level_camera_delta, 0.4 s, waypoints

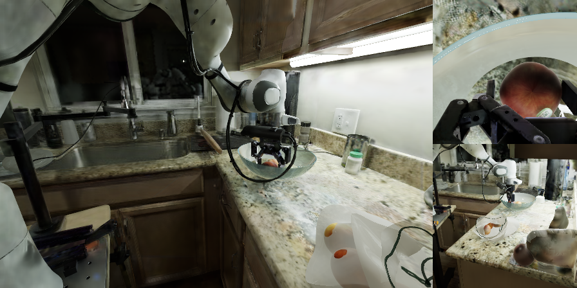R 195 298 590, 4 100 -4, -74 6 67, 78. Camera 350, 0 31 95, 100 1 0

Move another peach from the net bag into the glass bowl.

R499474500500499499499
